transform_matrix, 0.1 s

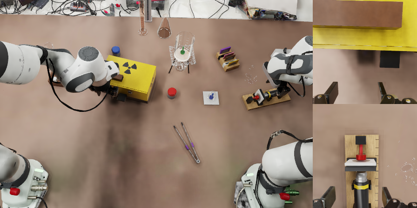R 420 -612 126, 0 0 -100, 97 26 0, 73. L 364 198 119, 6 -2 -100, -22 -97 0, 63. Camera -198 -30 1184, 44 -1 -90, 2 -100 2
right matrix: -0.262 0.965 0.003 0.420 0.965 0.262 -0.002 -0.612 -0.003 0.002 -1.000 0.126; gripper: 0.073
left matrix: 0.973 -0.224 0.058 0.364 -0.224 -0.975 -0.016 0.198 0.060 0.003 -0.998 0.119; gripper: 0.063

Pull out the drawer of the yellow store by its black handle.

right matrix: -0.262 0.965 0.002 0.420 0.965 0.262 -0.002 -0.611 -0.002 0.002 -1.000 0.126
left matrix: 0.971 -0.235 0.040 0.364 -0.235 -0.972 -0.004 0.165 0.040 -0.005 -0.999 0.112
